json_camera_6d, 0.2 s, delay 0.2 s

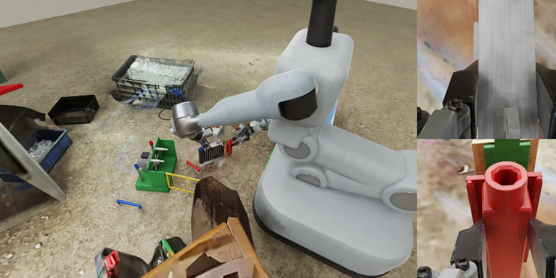R 139 32 1375, -80 58 14, -37 -66 65, 26. L 16 53 1330, 52 43 74, 38 66 -65, 29. Camera 1090, 0 -70 -71
{"right": {"position": [0.139, 0.032, 1.375], "rotation": [-0.472, -0.471, -0.745, -0.372, -0.660, 0.653], "gripper": 0.026}, "left": {"position": [0.016, 0.053, 1.330], "rotation": [0.764, -0.621, -0.176, 0.384, 0.656, -0.650], "gripper": 0.029}}

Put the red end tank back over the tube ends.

{"right": {"position": [0.135, 0.028, 1.373], "rotation": [-0.461, -0.473, -0.751, -0.378, -0.661, 0.648], "gripper": 0.000}, "left": {"position": [0.026, 0.051, 1.331], "rotation": [0.759, -0.622, -0.190, 0.375, 0.657, -0.654], "gripper": 0.000}}
